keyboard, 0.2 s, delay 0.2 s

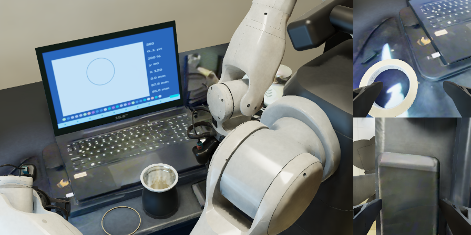R 105 899 835, -9 99 -5, -43 1 90, 74. L -288 853 720, -3 76 65, 100 0 4, 82. Camera 922, 0 64 77, 100 0 0

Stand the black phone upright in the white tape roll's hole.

R> a7 r37 w18 x40
